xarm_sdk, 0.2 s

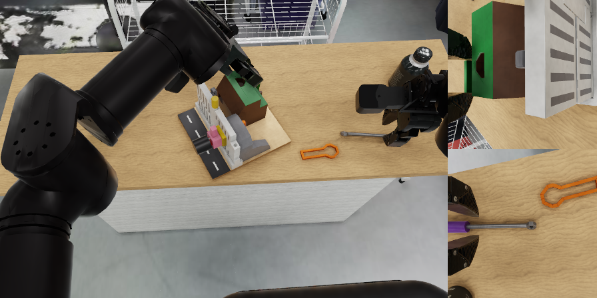R 502 -336 163, 25 -8 -97, 96 -13 26, 29. L 650 -44 197, 23 -53 -82, 92 40 0, 41. Camera 136 55 827, 45 -2 -89, -5 -100 0
right.set_servo_cartesian([501.8, -335.8, 162.6, 165.1, 2.6, 81.7])
right.set_gripper_position(262)
left.set_servo_cartesian([650.2, -44.2, 197.0, -179.8, 35.3, 113.8])
left.set_gripper_position(369)

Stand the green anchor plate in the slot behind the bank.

right.set_servo_cartesian([504.0, -336.4, 154.9, 165.1, 2.6, 81.7])
right.set_gripper_position(251)
left.set_gripper_position(517)
